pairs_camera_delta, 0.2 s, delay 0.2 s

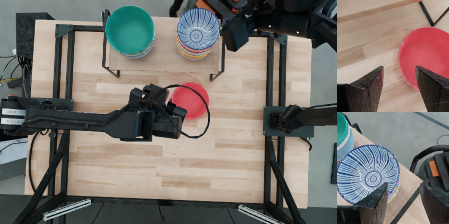R 171 -244 456, -43 -48 77, 79 -61 6, 35. L -13 -45 633, 33 -46 83, 90 40 -14, 35. Camera 799, -1 -2 -100

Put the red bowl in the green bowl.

R: position x=+3 y=+2 z=-2 rotation rx=+0.0 ry=+0.1 rz=+0.2 grip=+1 | L: position x=+8 y=+6 z=+13 rotation rx=+0.0 ry=-0.1 rz=-0.1 grip=+1
